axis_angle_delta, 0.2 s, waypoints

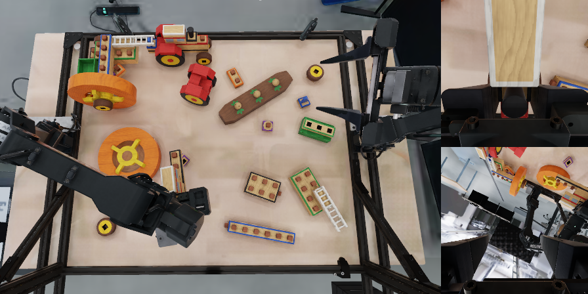R 17 -202 392, 18 91 -38, -90 0 -44, 71. L -194 84 136, -8 -17 -98, 17 -97 15, 31. Camera -172 -22 805, 20 0 -98, -1 -100 0

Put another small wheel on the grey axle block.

right position: 0.0 0.0 0.0; gripper: 7.2
left position: -2.6 1.1 -1.4; rotation: 0.07 -0.23 -0.97 16.5; gripper: 0.0
